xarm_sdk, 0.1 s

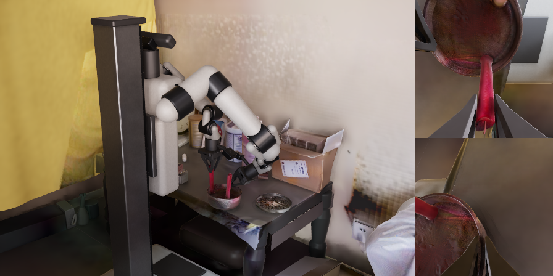R 345 -77 61, -34 69 -64, 93 16 -32, 7. L 260 -40 149, 0 1 -100, -100 0 0, 18. Camera -1063 -1122 905, 72 60 -34, 64 -77 0
right.set_servo_cartesian([345.2, -77.0, 60.8, -153.6, -44.0, 80.8])
right.set_gripper_position(64)
left.set_servo_cartesian([259.8, -39.9, 148.6, 180.0, 0.4, -90.1])
left.set_gripper_position(168)

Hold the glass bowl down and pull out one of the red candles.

right.set_servo_cartesian([349.0, -79.9, 60.2, -154.4, -43.7, 80.4])
right.set_gripper_position(0)
left.set_servo_cartesian([264.4, -43.5, 174.6, 180.7, -0.2, -90.1])
left.set_gripper_position(0)
